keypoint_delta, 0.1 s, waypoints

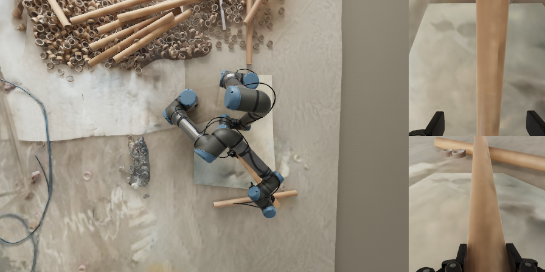R 368 1403 -209, 52 55 -65, -79 1 -62, 45. L 478 1321 -376, 9 94 34, -75 29 -59, 88. Camera 1477, 7 100 -5, 100 -7 0

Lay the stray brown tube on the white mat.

R500500500481501487518501516 L515600511500500501500500501
